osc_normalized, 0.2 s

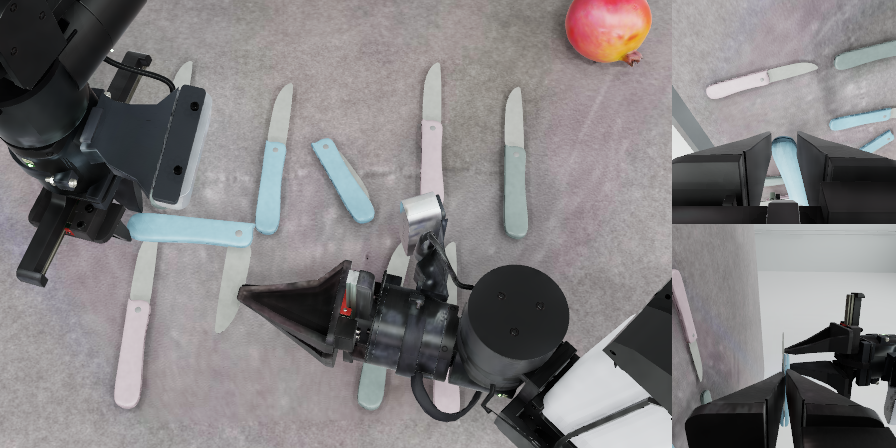R 214 30 128, 26 97 -2, -1 3 100, 2. L 271 123 137, -5 -15 -99, 95 -32 0, 19. Camera 2 -15 723, 41 -2 -91, -1 -100 2

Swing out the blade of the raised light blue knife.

[-0.053, 0.034, 0.001, -0.005, 0.003, 0.211, 1.00, 0.002, 0.054, 0.002, 0.002, 0.006, -0.220, 1.00]
